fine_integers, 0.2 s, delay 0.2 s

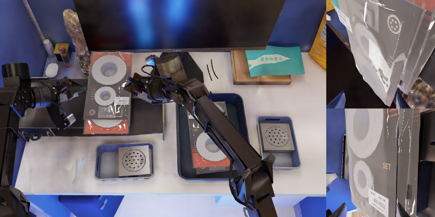R 522 39 226, 42 71 -57, 1 -63 -77, 50. L 537 196 232, 41 -74 -53, 16 64 -76, 52. Camera -7 3 1005, 51 -5 -86, -11 -99 0
52171,3939,22555,-22115,2168,-4898,5013,53692,19648,23189,-522,24123,-11749,5164

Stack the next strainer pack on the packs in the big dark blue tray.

53221,3394,22405,-22202,2427,-5390,5102,54574,20622,22452,-544,24225,-11840,5212
